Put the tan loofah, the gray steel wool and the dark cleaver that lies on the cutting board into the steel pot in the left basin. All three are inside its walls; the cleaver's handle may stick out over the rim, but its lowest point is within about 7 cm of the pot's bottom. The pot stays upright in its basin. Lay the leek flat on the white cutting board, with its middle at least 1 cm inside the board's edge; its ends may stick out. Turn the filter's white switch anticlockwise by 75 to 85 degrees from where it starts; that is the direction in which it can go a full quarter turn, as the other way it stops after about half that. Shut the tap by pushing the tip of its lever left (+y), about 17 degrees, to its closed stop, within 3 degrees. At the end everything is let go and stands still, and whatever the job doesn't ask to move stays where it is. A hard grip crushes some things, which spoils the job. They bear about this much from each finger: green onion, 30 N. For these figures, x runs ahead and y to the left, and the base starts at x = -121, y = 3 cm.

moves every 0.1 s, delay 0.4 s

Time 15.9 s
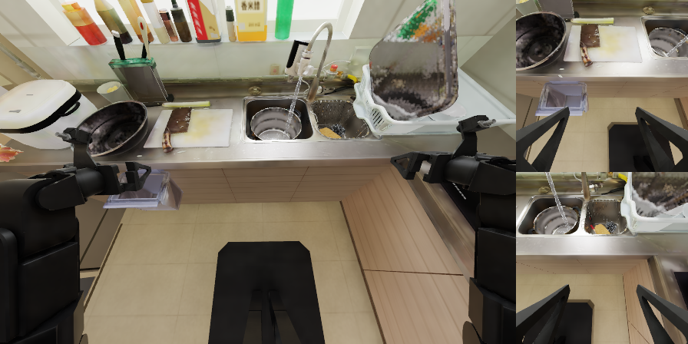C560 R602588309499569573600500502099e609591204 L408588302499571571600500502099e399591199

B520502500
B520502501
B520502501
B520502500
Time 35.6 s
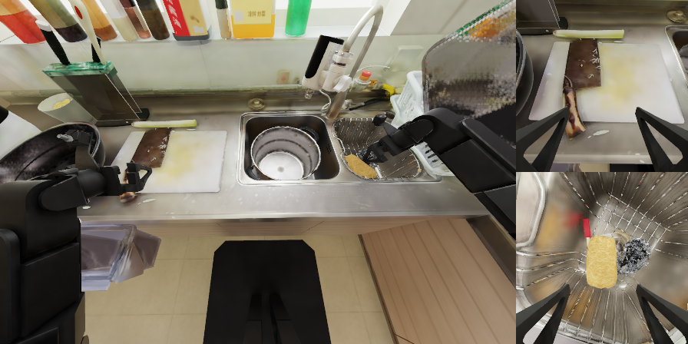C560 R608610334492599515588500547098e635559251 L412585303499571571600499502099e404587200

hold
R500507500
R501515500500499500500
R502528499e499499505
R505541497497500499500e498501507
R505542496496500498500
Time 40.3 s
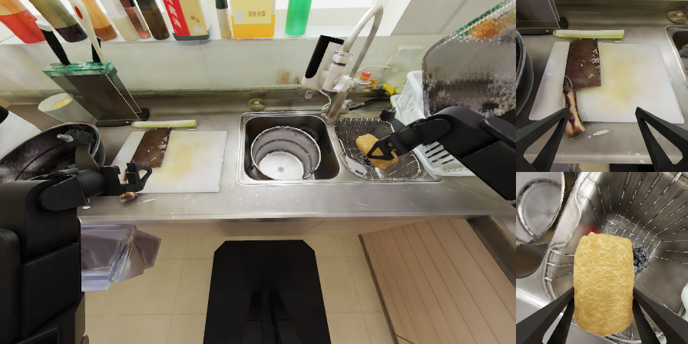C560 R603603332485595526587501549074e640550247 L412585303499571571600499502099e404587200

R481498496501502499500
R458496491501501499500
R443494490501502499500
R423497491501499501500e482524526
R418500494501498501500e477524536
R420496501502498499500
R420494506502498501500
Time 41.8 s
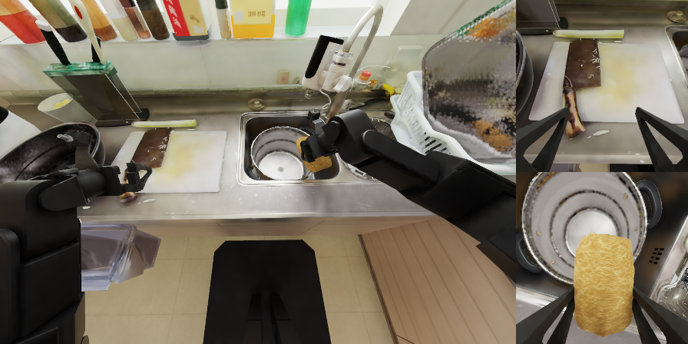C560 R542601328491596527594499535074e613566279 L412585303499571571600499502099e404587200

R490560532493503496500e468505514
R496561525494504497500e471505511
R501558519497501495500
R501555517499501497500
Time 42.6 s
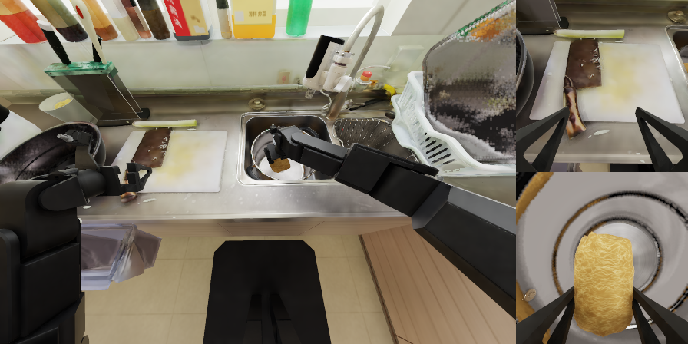C560 R520634346491598518593502536074e585571294 L412585303499571571600499502099e404587200

R499514502499500499527
R498507500499499499527
R498504499500499499518
R497503499
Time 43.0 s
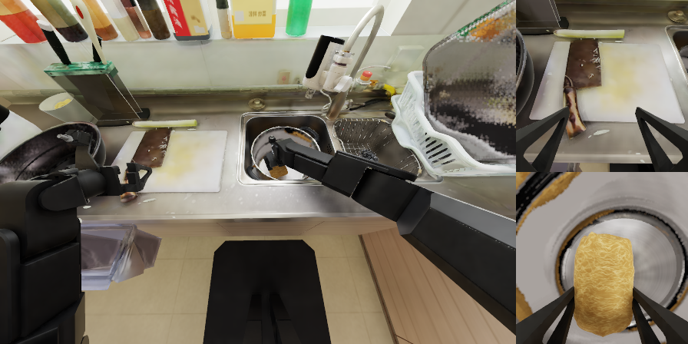C560 R520650348493598516594502534074e579576293 L413585303499571571600499502099e404587200

R497503499
R497503499
R498503499
R499502499
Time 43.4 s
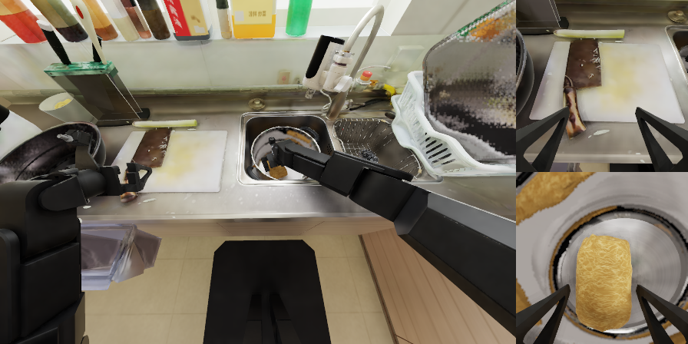C560 R521652348493599516594502534098e577576293 L413585303499571571600499502099e404587200

hold
hold
hold
hold
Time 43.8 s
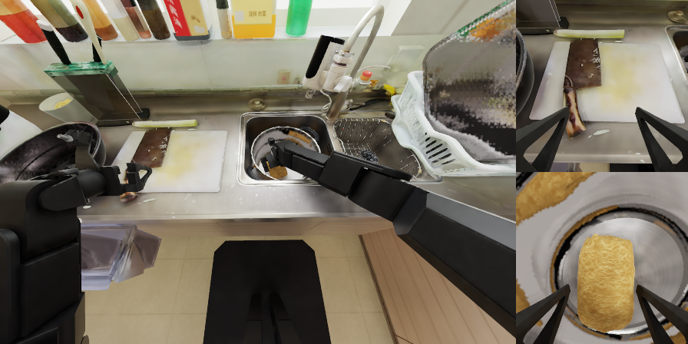C560 R520653348493599515594501534098e577576294 L413585303499571571600499502099e404587200

hold
R501490499
R502480497
R500456495
R505440495
R510427495506499502500
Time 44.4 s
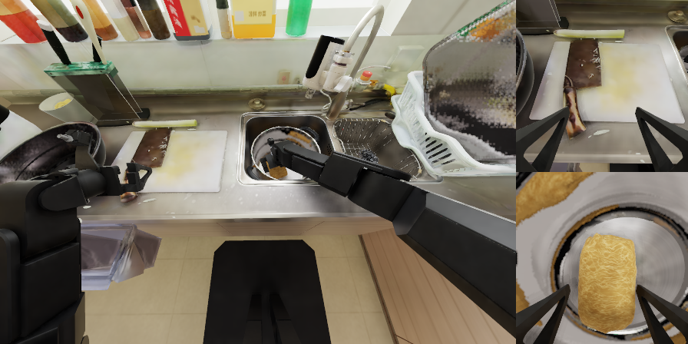C560 R520653347493599515594501534098e577576294 L412585303499571571600499502099e404587200

R512421494509500503500
R519426484510501503500
R524431481512503502500
R536440483512505502495
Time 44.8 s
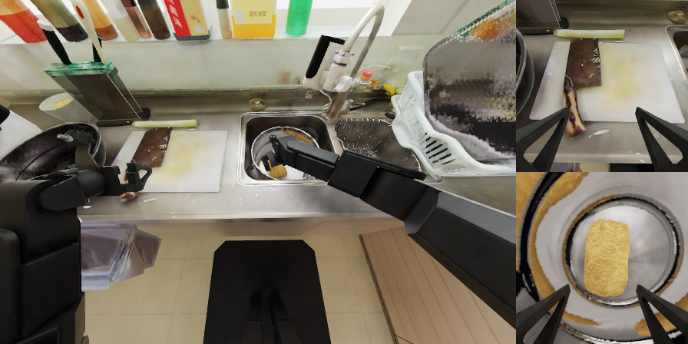C560 R522639342495599512595501532098e584573293 L412585303499571571600499502099e404587200

R546448485511505503495e552465486
R561465492509509502492e555467477
R569475498508510500500
R568489499505512502500
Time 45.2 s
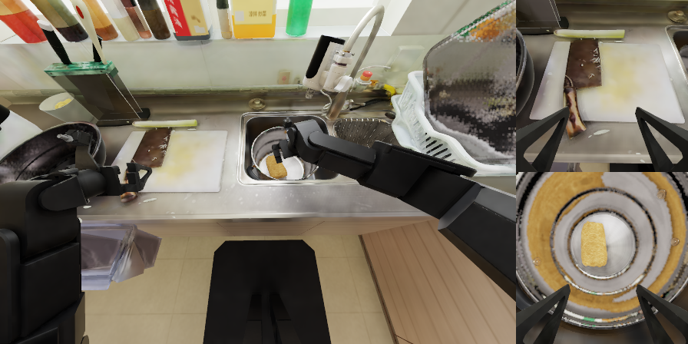C560 R532615336496597523597498526098e600565291 L412585303499571571600499502099e404587200

R570495499504513502500
R572499499504514501500
R572497502504514501500
R574501505503514501500
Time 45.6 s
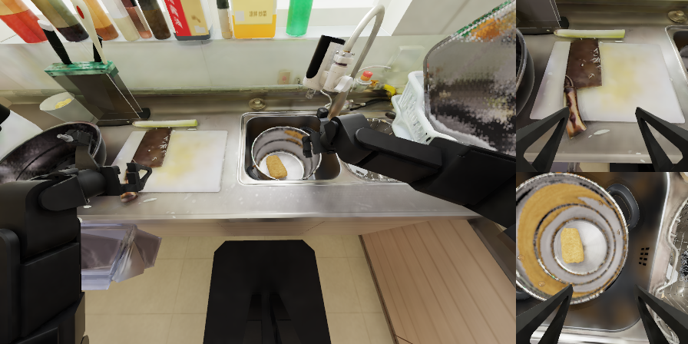C560 R552604334498594534599496515090e617555284 L412585303499571571600499502099e404587200

R577506507503515500500
R577511509502515500500
R574514510500514500500
R566513510500513499500
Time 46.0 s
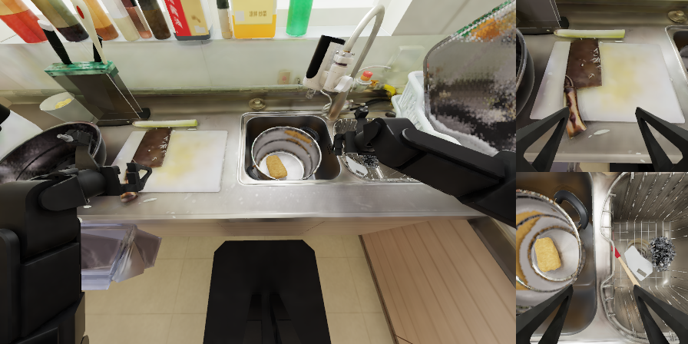C560 R578604335501592539600500498090e631551267 L412585304499571571600499502099e404587200

R558510509500511499500
R541507505500508500500
R533504504501507500500e501504494
R518501502501504500500e500504495
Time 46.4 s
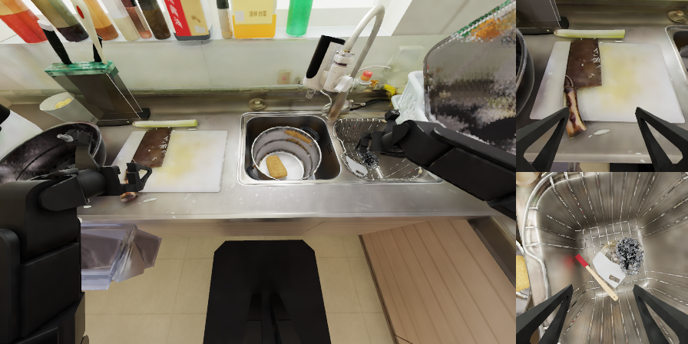C560 R603609338506591541598501482090e638548256 L412585304499571571600499502099e404587200

R510499501
R503497501
R502497501
R502496501
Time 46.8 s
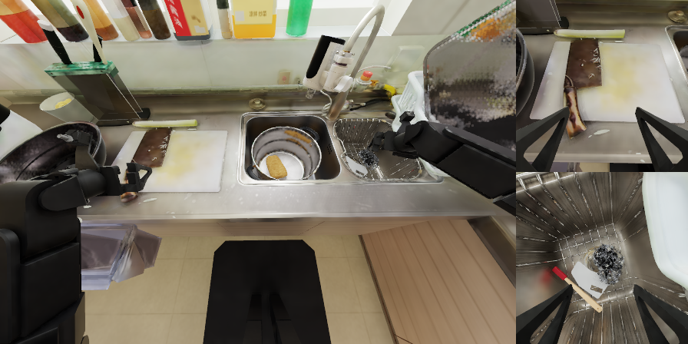C560 R619613341510591540596501473090e639547254 L412585304499571571600499502099e404587200

R502496501
R501497501
hold
hold
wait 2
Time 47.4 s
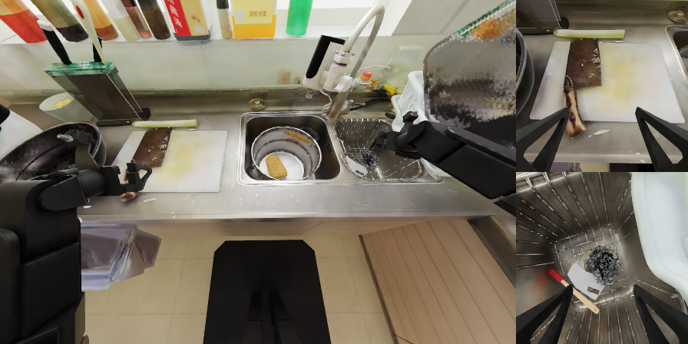C560 R622613342512591540596501470090e639548253 L412585304499571571600499502099e404587200

R501507502
R502515503499499500500
R505527505
R506537506498500501500
R505541505497500501500
R507540503497502500500
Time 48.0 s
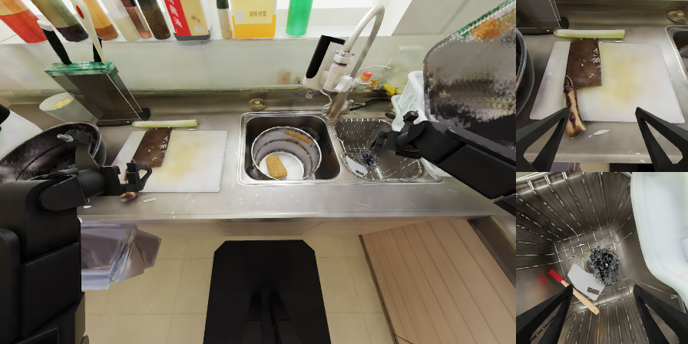C560 R622613342512591540596501471090e639548254 L412585304499571571600499502099e404587200

R506537504497502499500
R505535506
R504527506
R505518506
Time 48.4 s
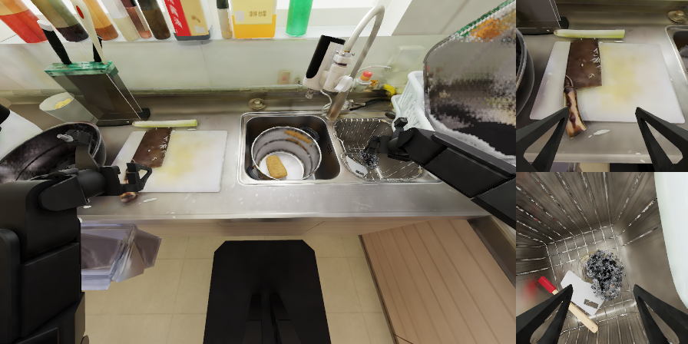C560 R623622345510591541596502473090e636553256 L412585304499571571600499502099e404587200

R504506507501500500495
R502500506501500500495
R500498506501500500490
R500497506501500500490
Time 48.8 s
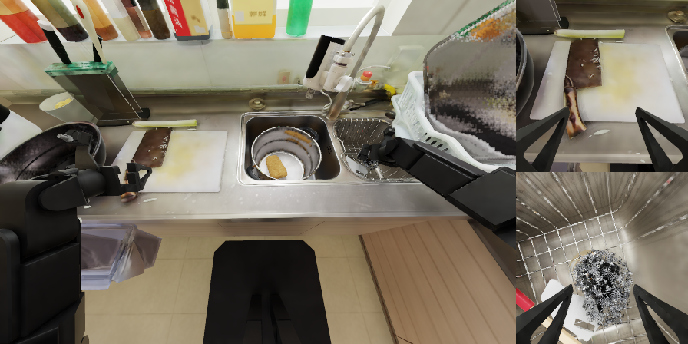C560 R624636346510592538596501471090e632559260 L412585304499571571600499502099e404587200

R500497505501501500490
R500497505500501500490
R499498505500500500490
R499500503500500500490
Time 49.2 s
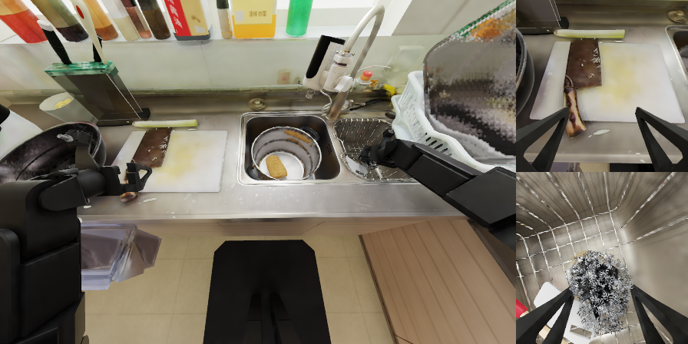C560 R625637347510592538596501472079e631559260 L412585304499571571600499502099e404587200

R499502500500500500490
R499502499500500500490
R500502499500500500495
R499502499500500500495
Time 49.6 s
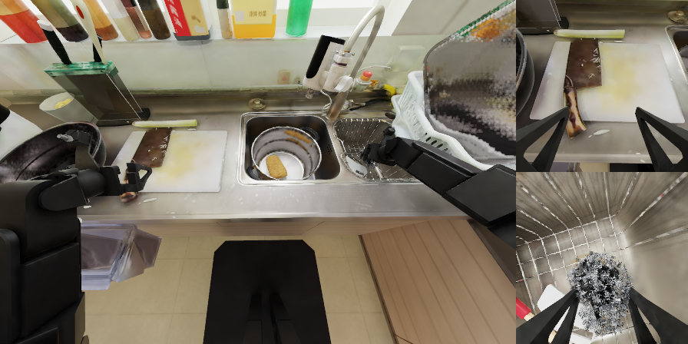C560 R625636348511592539596501471065e631559261 L412585304499571571600499502099e404587200

R499493497500500500495
R498485495500500500505
R493466491
R495450488
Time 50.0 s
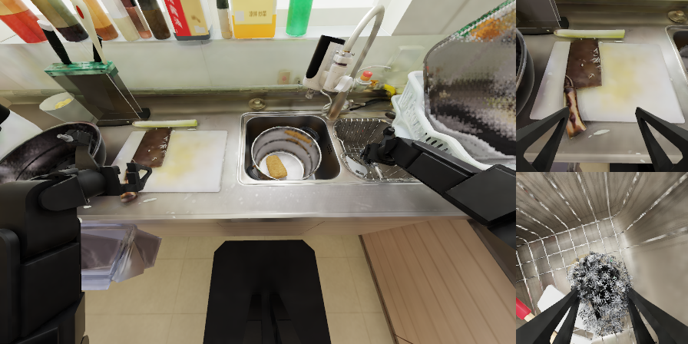C560 R625636348511591539596501472064e631559261 L412585304499571571600499502099e404587200

R488443487e518481479
R480443487502498501500e514484482
R476453488502497501500
R478461489502496500500
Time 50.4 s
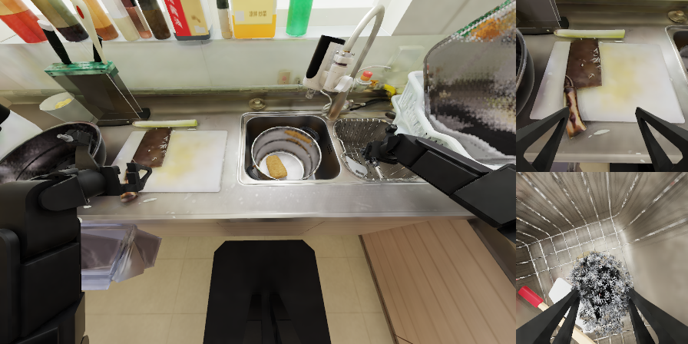C560 R623629346511592537595500470064e633556259 L412585303499571571600499502099e404587200

R488469494502498499500
R492475497503499499500
R497483501503499499500
R501488502
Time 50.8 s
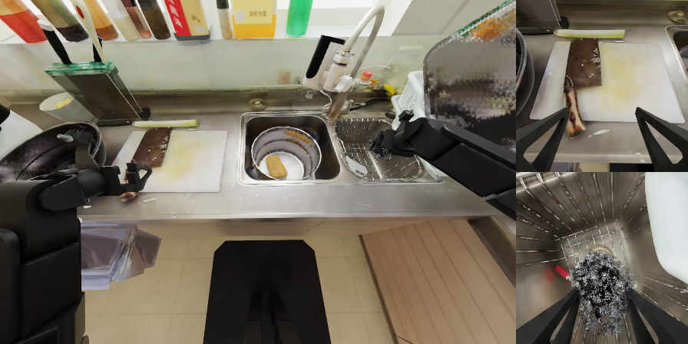C560 R617611340510593536596501471064e638550254 L412585304499571571600499502099e404587200

R504491503
R504491503
R504492502
R504492502
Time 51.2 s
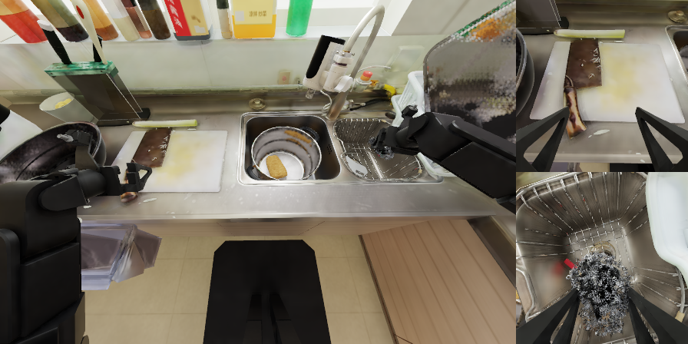C560 R613605338509593537596501472064e639548253 L412585304499571571600499502099e404587200

R503493502
R501495502
R500498501
hold
hold
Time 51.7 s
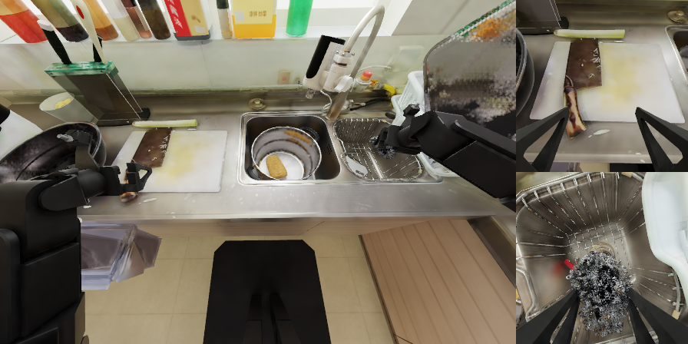C560 R614604338510592537596501472064e639547253 L412585304499571571600499502099e404587200

hold
R491500496 L493502500499498500463
R480499493500498499500 L485504499497496500463
R457499485500494499500 L472507498494493500477e480483498
R441501479499492499500 L463508498492490500500e472476498
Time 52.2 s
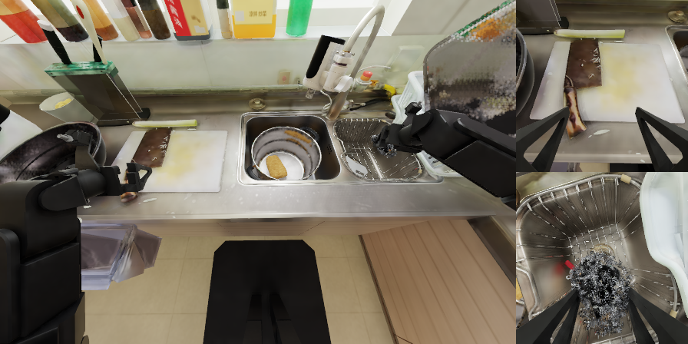C560 R614603339510592538596501472064e640547253 L412585304499571571600499502099e404587200

R424502479498489501500 L461511496490491502500
R418502482499488501500 L467515494491492499500
R418502488499488500500 L474513494493493499500e483480495
R418504490497489500500 L479509495495495500500e479476495
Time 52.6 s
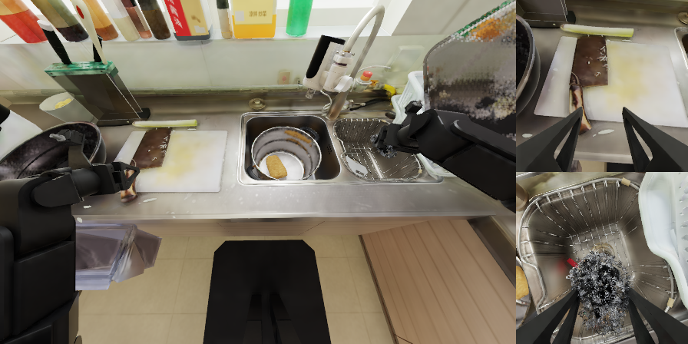C560 R608600335514591540596497472064e639547255 L406585304495573568600498509060e401585200

R420507498497490500500 L490506495495499502500
R422509503497489499500 L497508496497499500500
R431523511495491498500e448506555 L501508497e490487496
R441534519493493497500e447509546 L501507497e488483496
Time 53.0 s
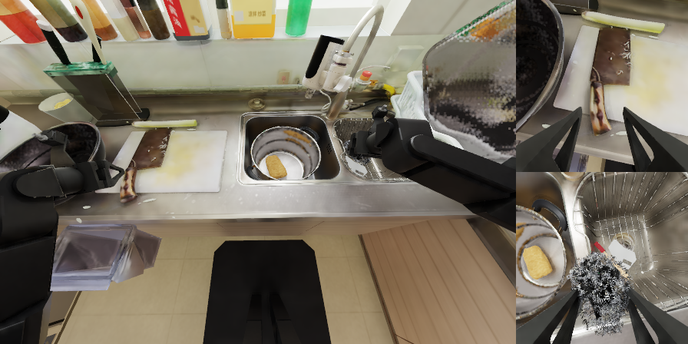C560 R582599329512591540598495482064e631553267 L394587303489579561598498520061e394578200

R462548528492497496500 L501507494496502501500
R474558533491499498500 L501504497
R489565529490503498500 L501503498
R495569522490503498500e469527502 L500503498e490485498
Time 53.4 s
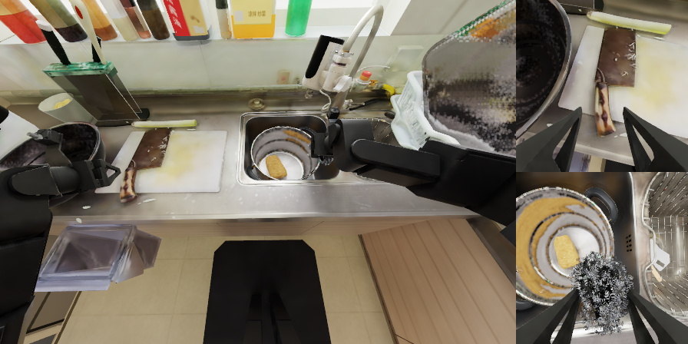C560 R553602331507592538600494495063e613557286 L392588303488579560597499522061e390573200

R497568514492503499500e472527497 L500502499e488483498
R501564511496503498500 L500502498498501502500
R501562502496503499500
R502559496495503499500 L502499501
